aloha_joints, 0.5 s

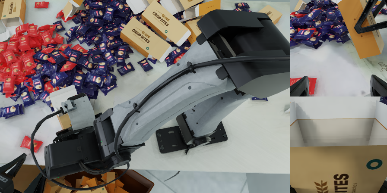R joints 98 82 37 -19 40 72, 65 -96 83, 58 44 -68, 37 -89 -26, 66. L joints -116 116 43 22 -77 -49, -3 25 65, 81 -56 -18, -57 -82 -1, 70. Camera -127 -236 610, 42 -9 -90, -20 -98 0
[-2.027, 2.024, 0.755, 0.388, -1.339, -0.855, 0.71, 1.716, 1.426, 0.653, -0.324, 0.691, 1.257, 0.68]

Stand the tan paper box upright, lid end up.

[-2.027, 2.024, 0.755, 0.388, -1.339, -0.855, 0.71, 1.715, 1.447, 0.416, 0.428, 0.795, 0.615, 0.66]
